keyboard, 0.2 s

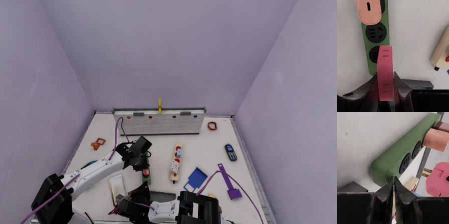R -104 841 260, -25 54 80, -15 -84 52, 0. L -104 768 319, 14 92 35, 96 -21 17, 17. Camera 880, 2 72 69, 100 -3 0

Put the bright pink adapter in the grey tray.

L> d1 r3 w3 i1 x17
